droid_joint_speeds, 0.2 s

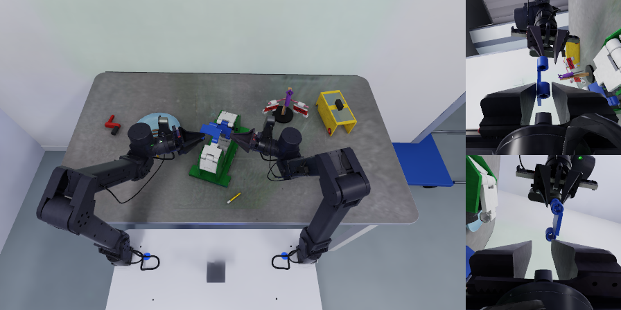R joints 15 100 37 65 -57 74, 338 -57 220, 28 96 8, -29 0 96, 23. L joints -19 87 39 47 54 -78, 324 46 237, 30 -95 -3, 15 8 -99, 18. Camera -166 -34 928, 52 -2 -85, -1 -100 2

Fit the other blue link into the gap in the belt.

[0.12, -0.15, -0.02, -0.09, 0.11, 0.24, 0.73, 0.00, 0.01, 0.01, -0.02, 0.00, 0.01, 0.95]
